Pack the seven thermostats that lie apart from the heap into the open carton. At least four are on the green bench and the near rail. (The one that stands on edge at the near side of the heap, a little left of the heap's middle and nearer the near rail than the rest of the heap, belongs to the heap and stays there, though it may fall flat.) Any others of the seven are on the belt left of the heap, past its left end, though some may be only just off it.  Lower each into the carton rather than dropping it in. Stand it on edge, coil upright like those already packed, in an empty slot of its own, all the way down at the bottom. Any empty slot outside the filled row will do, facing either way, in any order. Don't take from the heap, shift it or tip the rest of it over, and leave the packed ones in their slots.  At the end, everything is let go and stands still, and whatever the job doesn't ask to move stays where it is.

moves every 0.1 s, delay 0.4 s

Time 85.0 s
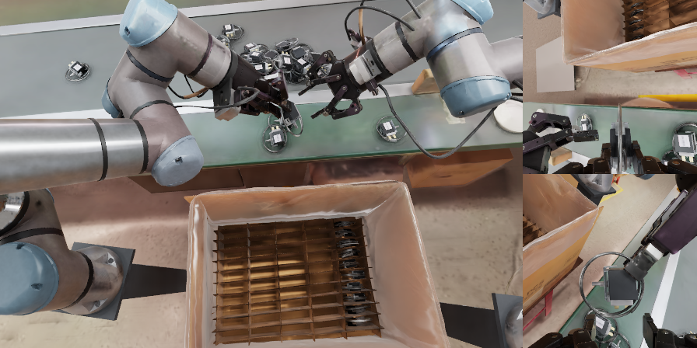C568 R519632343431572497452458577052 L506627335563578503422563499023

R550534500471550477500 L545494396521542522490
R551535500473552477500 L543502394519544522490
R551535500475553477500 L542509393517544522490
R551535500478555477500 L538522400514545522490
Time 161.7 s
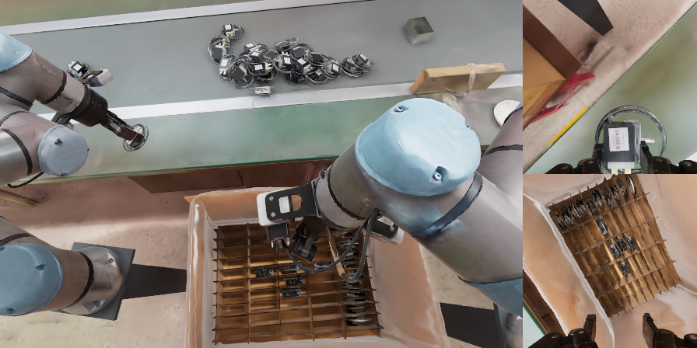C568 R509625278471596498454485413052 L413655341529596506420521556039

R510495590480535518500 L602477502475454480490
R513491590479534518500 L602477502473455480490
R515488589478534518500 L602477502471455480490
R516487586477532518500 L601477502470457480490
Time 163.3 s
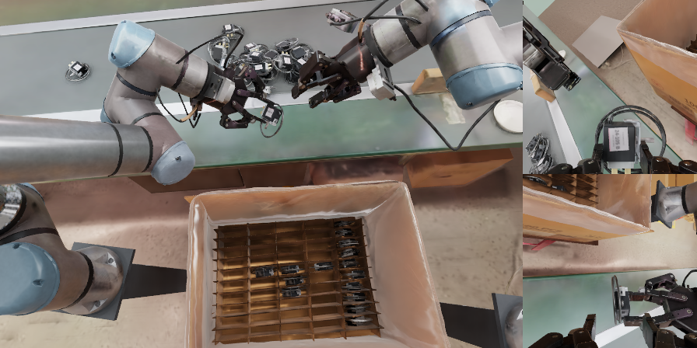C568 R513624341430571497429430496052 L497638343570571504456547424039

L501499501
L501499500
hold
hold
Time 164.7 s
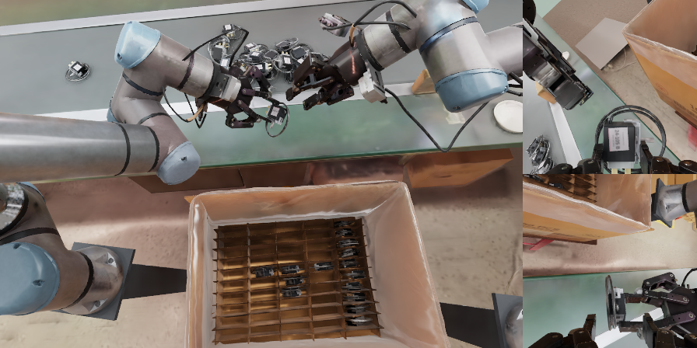C568 R510626341430571496429430496052 L499638343571570504457547423039

R493508500
R496505500500499499460
R499503501500499499460
R500502501500500499460
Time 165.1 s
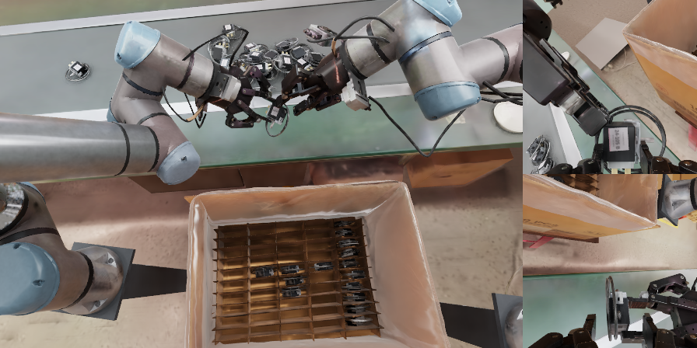C568 R505632341431572497428431494052 L499637343571570504457547423039

R500501500
R501500500500500500460
R500499500500500500474
R500499500500500500474
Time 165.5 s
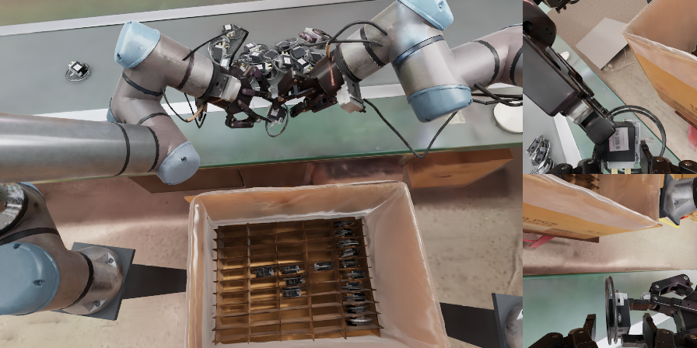C568 R504633342431572497428431494046 L499638343571570504457547423039

R500499500500500500474
L500499500500500500514
L500499500500500500513
L500499500500500500513
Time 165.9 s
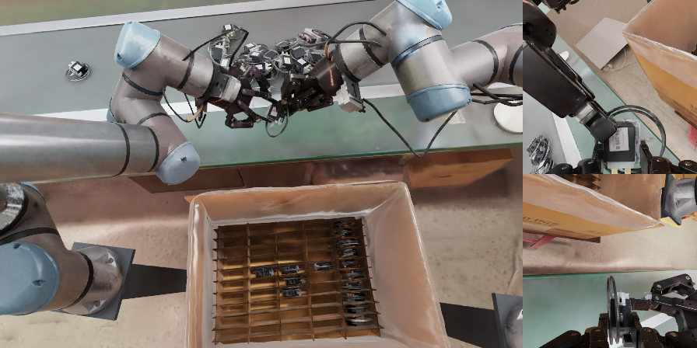C568 R504633342431573497428431494026 L499638343571570504457547423039

L500499501500500500513
R502497500 L498497500500500500513
R504495500 L496496500
R508487495501498500490 L487490501
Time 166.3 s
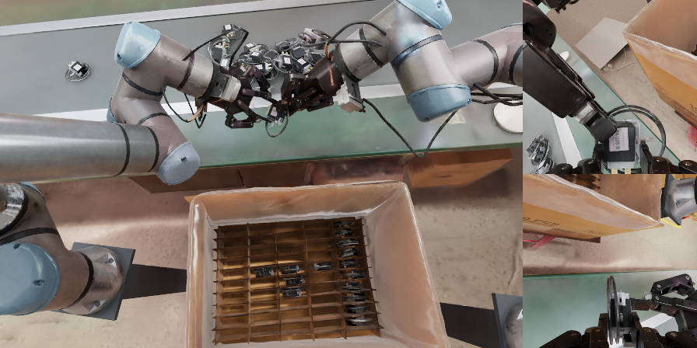C568 R504633342431573497428431494026 L499638343571570504457547423039

R511480490503497499490 L478484502
R507472472507492496490 L461484509500500503500
R501466456511487493490 L447484516500500505500
R489464434517481489490 L432493528499500507500
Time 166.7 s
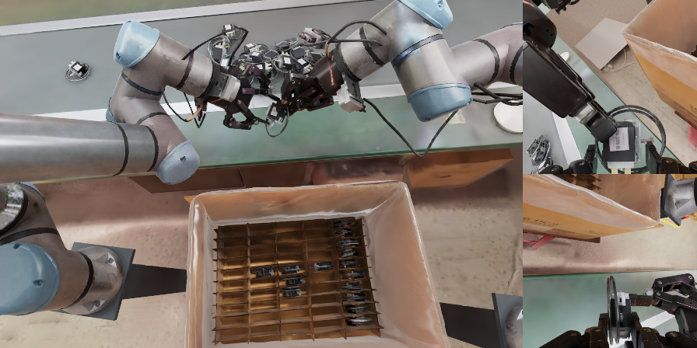C568 R504633342431573497428431494026 L499637343571570504457547423052

R478463417520475486490 L421502537499499509500
R472468404523471484490 L414510545498499511500
R469473395523468482490 L409515550498499512500
R471483389523466482490 L407519553498499512500
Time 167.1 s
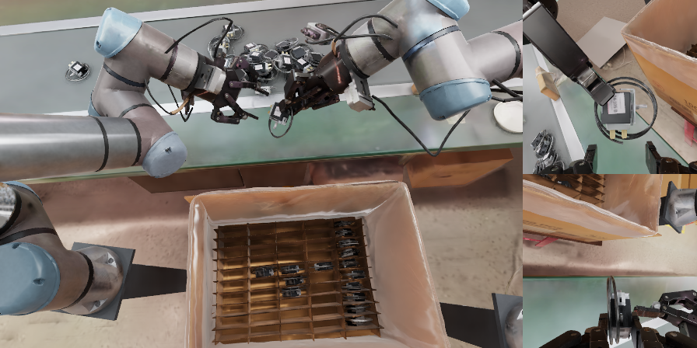C568 R505626336434575497426434486026 L491633345570572504456547423052

R473492385522464482490 L405520554498499512500
R476499383521463482490 L404522555498499512500
R478505382519462482490 L404523555498499513500
R479509381518462481490 L404523555498499513500
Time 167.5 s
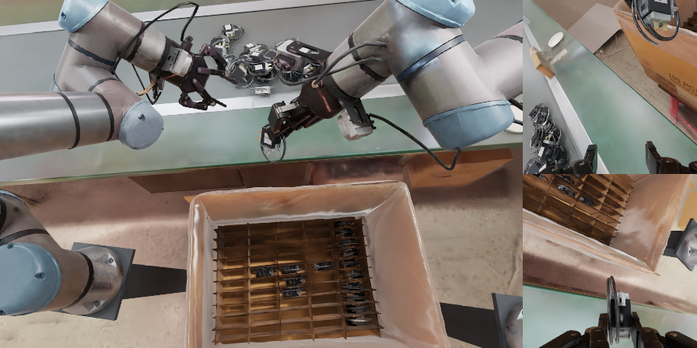C568 R499618314445583497425449458026 L471635355563577503453542422052

R480511380516461481490 L404523555498499513500
R482518386515460481490 L404523555498499513500
R484526392513460481490 L403523555498499513500
R488546409511459481490 L403523555498499513500
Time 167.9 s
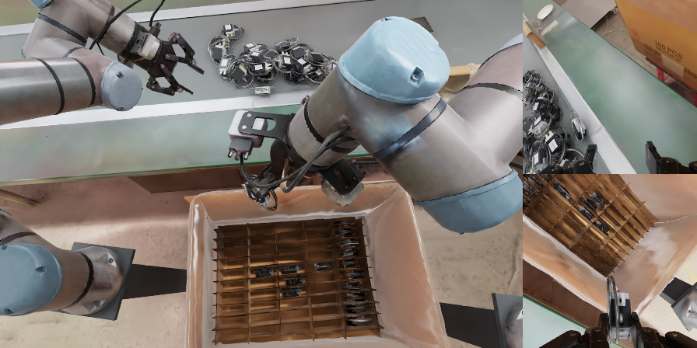C568 R492618286459591497436469429026 L449639369555583503449536422052

R492563424509459481490 L403524556499499513500
R496584443507461482490 L403524556499499513500
R499600458506463482490 L403524556499499513500
R500612471504469485490 L403524555498498513500
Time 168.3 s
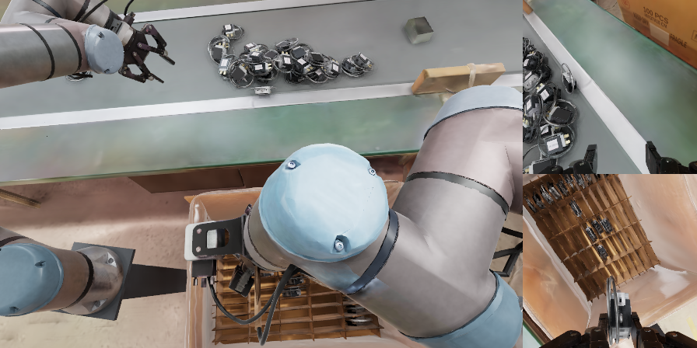C568 R487623256477597498464490407026 L423645385544590502446528421052

R502619480503475488490 L403524555498498513500
R503621487501483492490 L403523555498498513500
R503620492501490495490 L403523555498499513500
R503611496500494497490 L403524555498499513500
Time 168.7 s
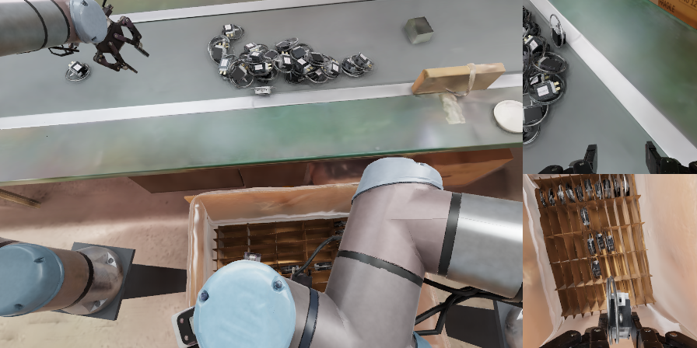C568 R485642242493600499494499400026 L400650399534594502444522420052

R503603498500497498490 L404524555499499513500
R503585499 L404524555499499513500
R503571499 L404524555499499513500
R503551499 L404524555499499513500
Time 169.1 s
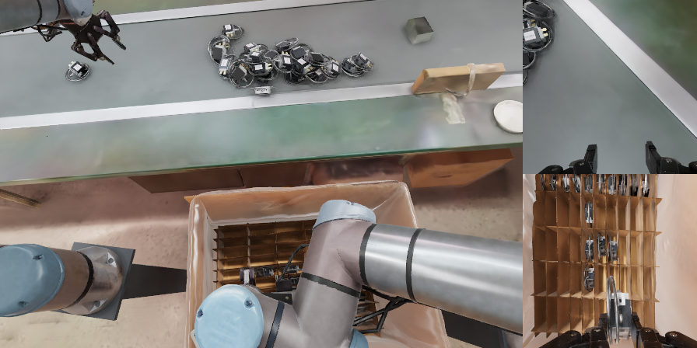C568 R485667240499600500507500400026 L380655411525597501444516419052

R502537499 L405524554498499513500
R502523499 L413522549498499512500
R502514500 L422520544499499511500
R502508500 L440516533499499508500
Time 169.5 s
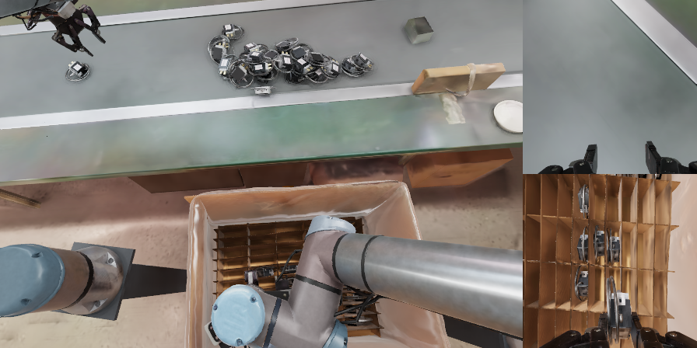C568 R485690239500600500509500400026 L355661426513599501443509418052

R502505500 L456512524499499506500
R502504500 L472509514499499504500
R502503500 L484506507
R502503500 L491505503
